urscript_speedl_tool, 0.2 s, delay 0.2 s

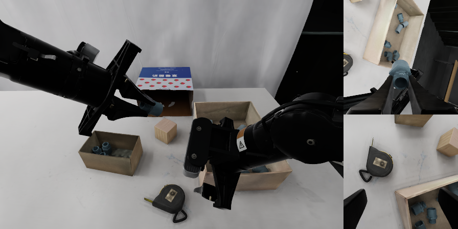R 65 322 221, -38 86 35, 22 -29 93, 95. L -54 188 257, 69 64 34, 57 -77 29, 18. Camera 482, -1 63 77, 100 1 0

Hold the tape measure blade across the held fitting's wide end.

speedl(in_tool([0.135, 0.001, 0.134, 0.23, -0.53, 0.27]), a=5) # right
rq_move(10) # right
speedl(in_tool([0.027, 0.028, -0.012, -0.11, 0.38, 1.20]), a=5) # left
rq_move(255) # left
